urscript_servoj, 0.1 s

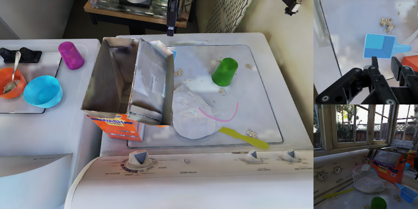R joints 12 -6 21 -144 -11 151 128, 435 266 146, 25 1 -97, 96 9 25, 28. Camera 917 332 547, -44 -11 -89, -23 97 0
servoj([0.2126, -0.1091, 0.3677, -2.5216, -0.2004, 2.6437, 2.2307])
rq_move(175)

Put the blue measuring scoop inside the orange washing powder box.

servoj([0.1989, -0.0858, 0.3910, -2.5362, -0.2707, 2.6765, 2.3742])
rq_move(173)
